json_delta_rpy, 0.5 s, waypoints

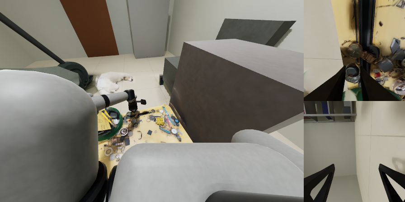R -250 -452 -122, -99 -1 -11, 11 -1 -99, 89. L 522 209 41, 1 0 -100, -98 -22 -1, 27. Base. Camera 64 59 629, 70 -1 -71, 0 -100 1

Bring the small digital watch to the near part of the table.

{"right": {"position": {"x": -0.2, "y": 0.0, "z": 0.1}}, "left": {"position": {"x": -180.9, "y": -71.8, "z": 15.7}, "rotation": {"roll": -0.5, "pitch": 2.0, "yaw": -32.4}, "grip": 0.23}}
